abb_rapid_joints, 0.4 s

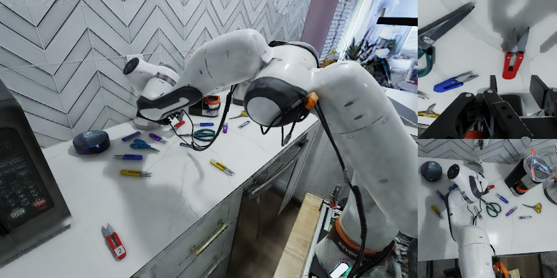R joints 23 44 -28 -74 -21 115 95, 752 -95 50, 5 -61 -79, 99 11 -2, 44. Camera 152 512 478, 48 -70 -53, -81 -59 5
MoveAbsJ [22.7,43.5,-27.8,-73.8,-21.5,115.3,94.6], vmax, fine, tool0;
g_MoveTo 44.2;

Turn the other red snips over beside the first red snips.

MoveAbsJ [27.0,47.8,-31.3,-74.8,-27.5,117.5,101.6], vmax, fine, tool0;
g_MoveTo 44.3;
